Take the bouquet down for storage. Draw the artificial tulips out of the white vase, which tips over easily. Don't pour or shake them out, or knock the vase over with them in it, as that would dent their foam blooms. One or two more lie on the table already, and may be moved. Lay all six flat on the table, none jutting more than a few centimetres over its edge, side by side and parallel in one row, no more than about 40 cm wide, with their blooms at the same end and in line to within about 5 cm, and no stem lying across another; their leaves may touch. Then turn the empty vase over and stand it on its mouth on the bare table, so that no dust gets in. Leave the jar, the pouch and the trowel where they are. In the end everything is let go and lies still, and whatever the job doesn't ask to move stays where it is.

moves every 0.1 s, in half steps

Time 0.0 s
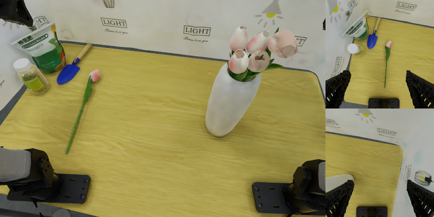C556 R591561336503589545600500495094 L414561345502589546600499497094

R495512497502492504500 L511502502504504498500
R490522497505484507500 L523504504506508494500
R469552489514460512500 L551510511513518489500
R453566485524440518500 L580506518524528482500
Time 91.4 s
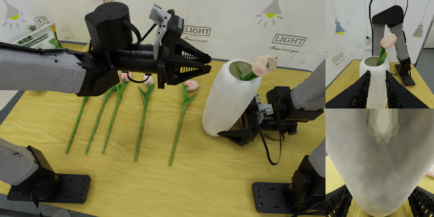C556 R536626320401506509509502600087 L522570320599503488488500401028

R500492500 L559496490518512497500
R499492502 L557494489522512494500
R500492500 L560496488519512495500
R500492500 L560498488516512496500
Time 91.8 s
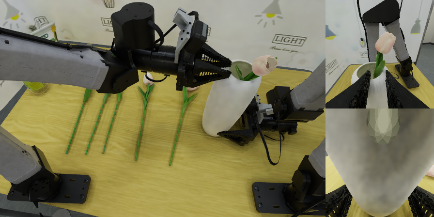C556 R536626320401506509509502600087 L532571317598504480480509402028

R499492502 L557494489512510495500
R500492500 L555494488509510496500
R499492502 L547494490505508496500
R499492502 L541496493504506498500
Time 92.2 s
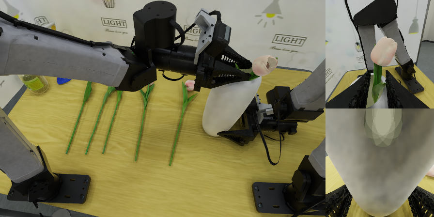C556 R536626320401506509509502600087 L541570315597502475475514404028

R499494502 L530502496
R499494502 L523506497499504502500
R499494502 L514510499
R500494500 L511512502
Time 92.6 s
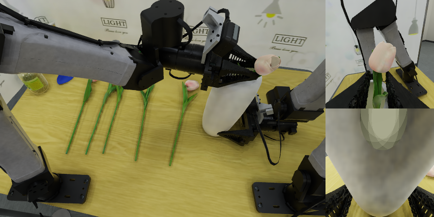C556 R536626320401506509509502600087 L543569314596501473473516405028

R499494502 L506512501495500504500
R499494502 L506512501495500504500
R499494502 L506514501495500504492
R499494502 L506514501495500504492
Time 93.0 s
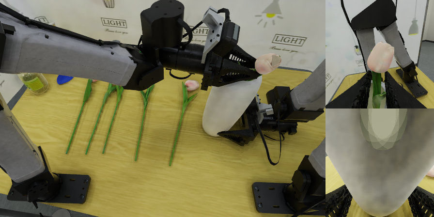C556 R536626320401506509509502600087 L543569314596500473473517405025

R499494502 L506514501494500506485
R499494502 L506514501494500506487
R499494502 L506516501494500506490
R500494500 L504516500494502506493
